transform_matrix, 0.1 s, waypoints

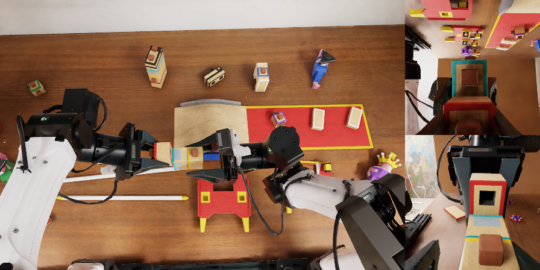R 236 47 214, -5 100 2, 100 5 1, 54. L 245 104 215, 0 -86 -51, 100 1 -1, 31. Camera 66 30 793, 36 -1 -93, -3 -100 0
right matrix: -0.004 0.999 -0.052 0.236 -0.024 0.052 0.998 0.047 1.000 0.006 0.024 0.214; gripper: 0.054
left matrix: -0.016 1.000 0.004 0.245 0.511 0.012 -0.859 0.104 -0.859 -0.012 -0.512 0.215; gripper: 0.031

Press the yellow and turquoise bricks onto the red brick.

right matrix: 0.028 0.999 -0.021 0.242 -0.023 0.021 0.999 0.059 0.999 -0.028 0.024 0.208
left matrix: -0.009 1.000 0.009 0.246 0.508 0.012 -0.862 0.103 -0.862 -0.003 -0.508 0.220; gripper: 0.000
